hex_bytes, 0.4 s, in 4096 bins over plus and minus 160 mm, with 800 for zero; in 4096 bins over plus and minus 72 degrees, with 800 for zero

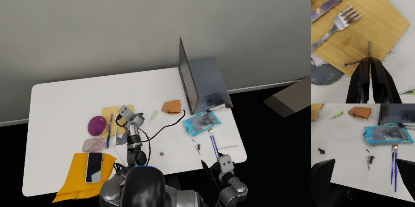R 255 825 77, -33 60 73, 93 6 37, 82. L -125 963 295, -30 90 31, 65 -4 76, 3. Camera 1020, 1 93 38, 100 -1 0

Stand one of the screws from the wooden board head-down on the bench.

80080080080080080000081E8C87F575B82D980FFF
